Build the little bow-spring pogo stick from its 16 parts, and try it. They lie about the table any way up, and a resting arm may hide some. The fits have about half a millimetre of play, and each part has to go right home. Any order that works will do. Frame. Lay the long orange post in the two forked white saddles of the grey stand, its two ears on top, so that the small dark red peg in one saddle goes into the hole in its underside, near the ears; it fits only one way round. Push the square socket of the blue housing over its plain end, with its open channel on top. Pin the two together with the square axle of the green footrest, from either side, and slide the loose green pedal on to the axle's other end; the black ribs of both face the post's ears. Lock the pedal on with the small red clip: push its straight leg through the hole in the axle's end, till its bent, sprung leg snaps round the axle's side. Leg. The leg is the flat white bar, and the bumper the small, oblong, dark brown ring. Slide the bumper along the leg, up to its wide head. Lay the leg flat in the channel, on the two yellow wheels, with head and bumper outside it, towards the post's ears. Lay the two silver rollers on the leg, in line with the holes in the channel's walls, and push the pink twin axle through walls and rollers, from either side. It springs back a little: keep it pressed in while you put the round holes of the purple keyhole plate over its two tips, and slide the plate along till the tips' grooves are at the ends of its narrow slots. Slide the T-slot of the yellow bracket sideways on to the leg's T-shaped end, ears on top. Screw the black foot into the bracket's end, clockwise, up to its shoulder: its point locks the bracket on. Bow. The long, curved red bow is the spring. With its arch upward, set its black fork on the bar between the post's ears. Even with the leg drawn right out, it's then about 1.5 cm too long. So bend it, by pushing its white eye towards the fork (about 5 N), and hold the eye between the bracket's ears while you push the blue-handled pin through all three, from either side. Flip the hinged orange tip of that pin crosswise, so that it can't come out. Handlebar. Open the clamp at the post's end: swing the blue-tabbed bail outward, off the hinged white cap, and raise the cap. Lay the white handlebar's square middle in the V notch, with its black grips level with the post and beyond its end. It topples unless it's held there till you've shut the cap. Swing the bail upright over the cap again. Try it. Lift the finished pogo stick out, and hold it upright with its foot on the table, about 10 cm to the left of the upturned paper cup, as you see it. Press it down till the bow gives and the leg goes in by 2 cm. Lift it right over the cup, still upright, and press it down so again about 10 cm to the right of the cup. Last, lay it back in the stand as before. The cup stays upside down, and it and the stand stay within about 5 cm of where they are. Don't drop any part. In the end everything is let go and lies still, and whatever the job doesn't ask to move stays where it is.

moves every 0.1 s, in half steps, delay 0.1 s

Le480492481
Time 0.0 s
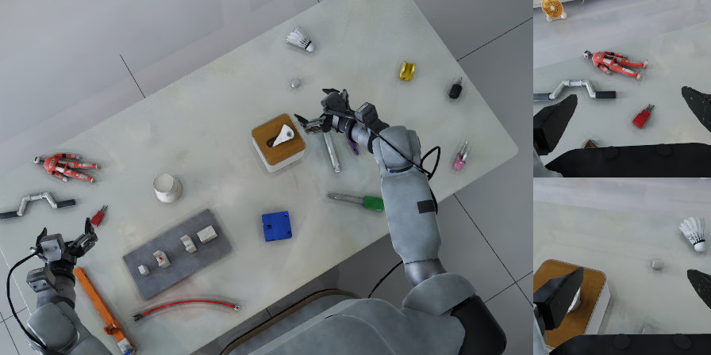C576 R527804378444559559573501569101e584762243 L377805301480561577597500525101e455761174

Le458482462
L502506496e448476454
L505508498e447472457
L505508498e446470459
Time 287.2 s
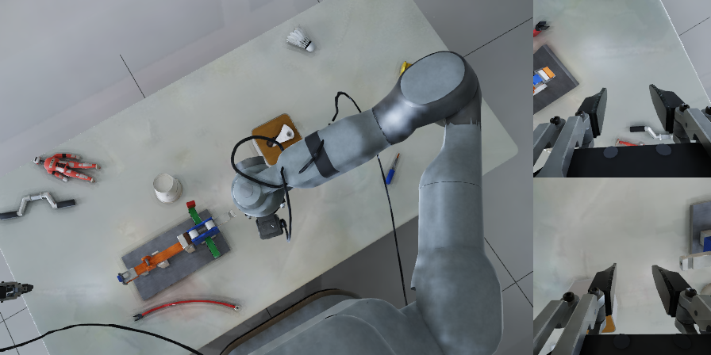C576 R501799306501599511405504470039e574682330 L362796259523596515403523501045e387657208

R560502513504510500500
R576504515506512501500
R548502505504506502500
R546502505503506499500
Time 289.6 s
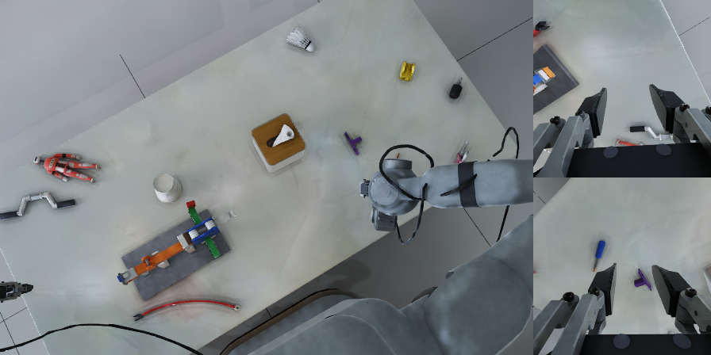C576 R569805321507596529401505509039e634678293 L362796259523596515403523501045e387657208

R561506515506510501500
R575510513504512500500
R548506510503510499500
R547506512503508499500
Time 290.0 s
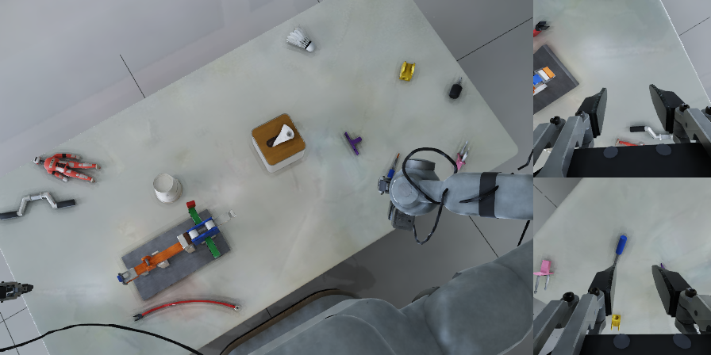C576 R580807324509595531401504516039e641678282 L362796259523596515403523501045e387657208

R559508515504510500500
R575508519506514501500
R549506512504508500500
R550504515504508500500e509492474
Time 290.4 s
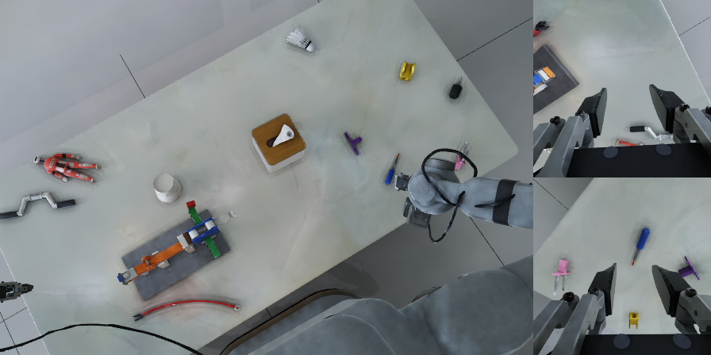C576 R591809326511594533403504522039e645678273 L362796259523596515403523501045e387657208

R559506519506510501500
R579510519507512499500
R550504515505508498500
R550504515505508498500
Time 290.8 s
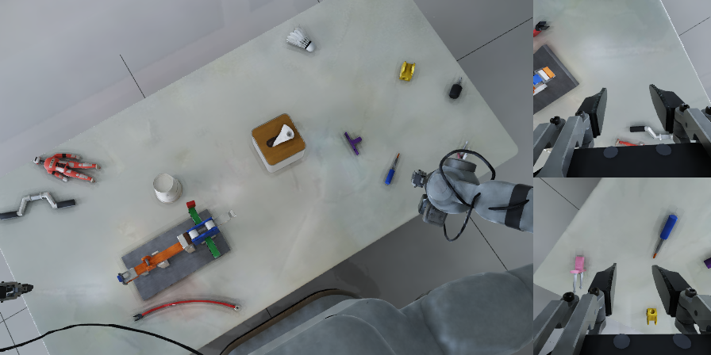C576 R602810328513593536404503528039e647677267 L362796259523596515403523501045e387657208

R559508521506510501500
R580510521505514498500
R554506512503508499500
R550510511503508499500
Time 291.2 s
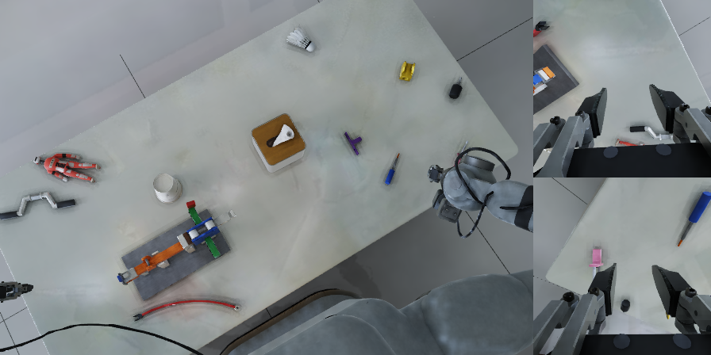C576 R613812332515591538406501534039e648676264 L362796259523596515403523501045e387657208

R560512517504510500500
R572514516505512498500
R555510509504510500500
R537516510503506499500
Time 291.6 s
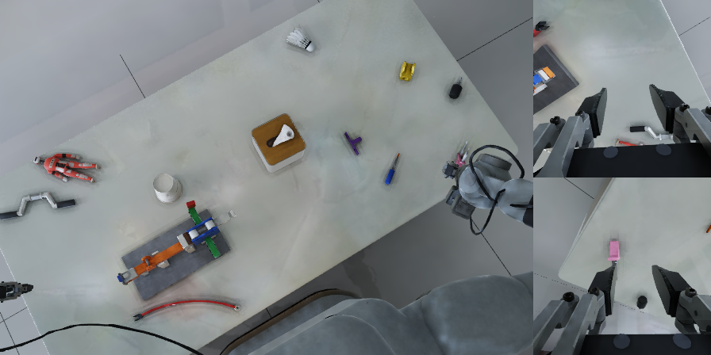C576 R624814335517590540408500539039e648676263 L362796259523596515403523501045e387657208

R529520513e493498525
R525520513503504499500
R525516508
R520514504
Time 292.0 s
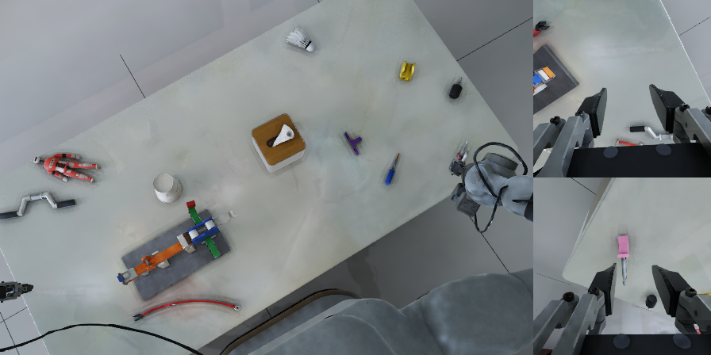C576 R628818337518590541409500542039e647676266 L362796259523596515403523501045e387657208

R515510506
R515508506
R513508506500502500500
R513510506
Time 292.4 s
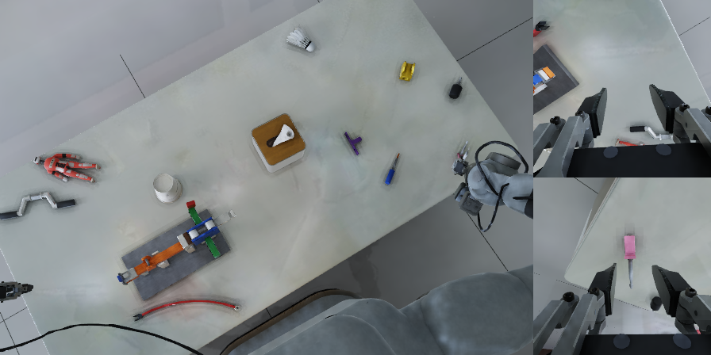C576 R631820338519590540409500542039e647676268 L362796259523596515403523501045e387657208

R510508507502502501500
R507502505
R504500502
hold
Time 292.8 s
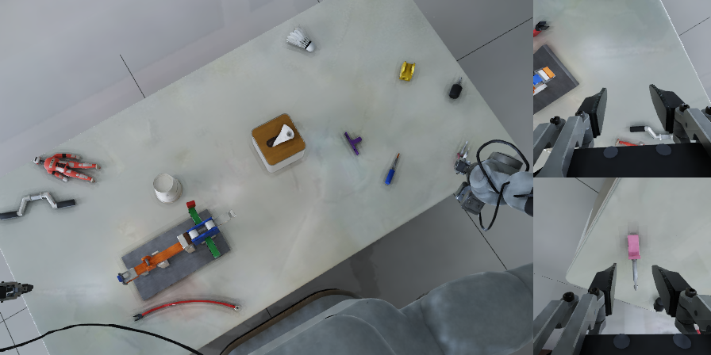C576 R632821339518589541410499543039e646677271 L362796259523596515403523501045e387657208

hold
R504520515501496498500
R507536525500490500500
R512538523500490500500
R519524512499496497500
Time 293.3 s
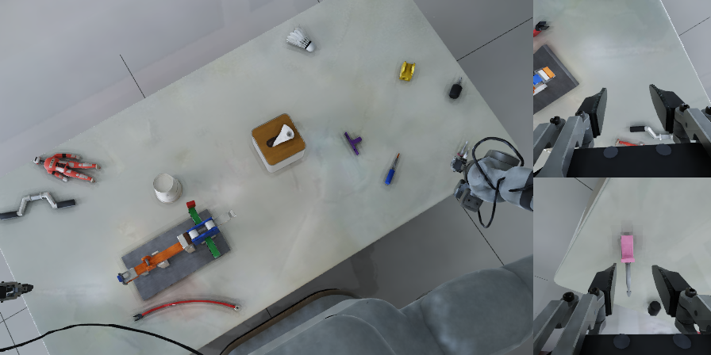C576 R632827343515589542408498538039e643677278 L362796259523596515403523501045e387657208

R515522506
R508522508501498498500
R508520506
R511514500
